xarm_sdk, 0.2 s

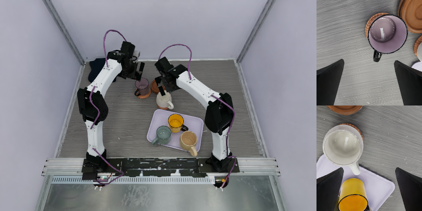R 381 -73 163, 49 0 -87, 32 -93 18, 87. L 464 156 166, 44 -11 -89, -25 -97 -1, 87. Camera -172 -19 962, 49 3 -87, 0 -100 -3
right.set_servo_cartesian([381.0, -72.6, 162.6, 168.4, -27.3, 24.4])
right.set_gripper_position(823)
left.set_servo_cartesian([463.7, 155.7, 165.9, -179.5, -27.2, -14.8])
left.set_gripper_position(823)

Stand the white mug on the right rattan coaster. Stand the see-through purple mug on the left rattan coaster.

right.set_servo_cartesian([364.4, -77.3, 181.2, 168.1, -30.7, 24.6])
right.set_gripper_position(850)
left.set_servo_cartesian([448.6, 160.7, 182.4, -178.4, -30.9, -14.8])
left.set_gripper_position(850)
